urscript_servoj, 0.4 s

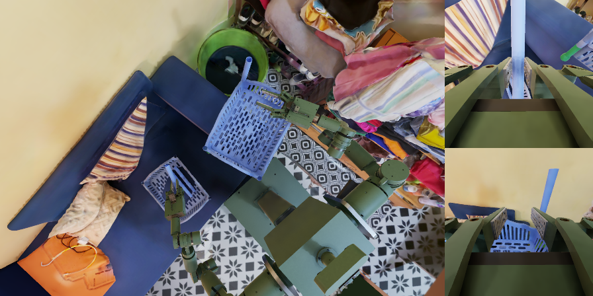R joints 147 -80 56 121 16 -88 -150, 573 -242 733, 90 37 -24, 39 -92 0, 47. L joints -104 -72 115 -123 -19 83 -13, 566 331 404, 60 -30 -74, -40 -92 4, 21. Camera 502 40 1640, 3 -3 -100, -66 -75 0
servoj([2.5661, -1.3974, 0.9831, 2.1160, 0.2773, -1.5374, -2.6126]) # right
rq_move(116) # right
servoj([-1.8108, -1.2609, 2.0155, -2.1456, -0.3249, 1.4569, -0.2342]) # left
rq_move(192) # left

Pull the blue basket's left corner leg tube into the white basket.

servoj([2.5037, -1.3313, 0.9535, 2.0507, 0.0581, -1.3192, -2.5394]) # right
rq_move(79) # right
servoj([-1.8279, -1.3089, 2.0162, -1.8864, -0.2518, 1.5301, -0.3093]) # left
rq_move(255) # left
